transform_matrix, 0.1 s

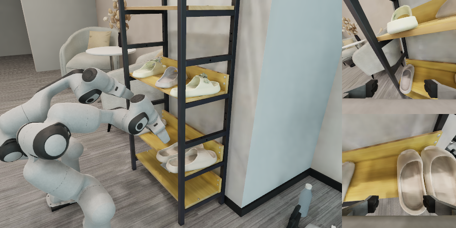R 418 -99 433, 49 10 -86, -7 -99 -15, 78. L 315 132 628, 70 47 -54, 42 -88 -22, 78. Camera -172 -1080 1048, 51 77 -39, 83 -55 0
right matrix: 0.868 -0.069 0.492 0.418 -0.136 -0.986 0.101 -0.099 0.478 -0.155 -0.865 0.433; gripper: 0.078
left matrix: 0.575 0.418 0.703 0.315 0.070 -0.882 0.467 0.132 0.815 -0.219 -0.536 0.628; gripper: 0.078

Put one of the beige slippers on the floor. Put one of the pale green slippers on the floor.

right matrix: 0.845 -0.081 0.528 0.430 -0.159 -0.982 0.104 -0.088 0.510 -0.172 -0.843 0.438
left matrix: 0.631 0.495 0.597 0.335 0.124 -0.824 0.552 0.107 0.766 -0.275 -0.582 0.689
